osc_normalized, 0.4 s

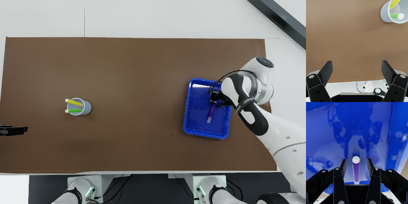R 513 -406 37, -37 16 -91, -38 -92 0, 50. L 402 515 261, 0 0 -100, -9 -100 0, 86. Camera 442 -23 870, 10 -3 -99, -1 -100 3

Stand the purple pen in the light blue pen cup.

[0.001, 0.001, 0.002, 0.002, 0.007, -0.004, 0.99, 0.000, 0.000, 0.000, 0.000, 0.000, 0.000, -0.97]
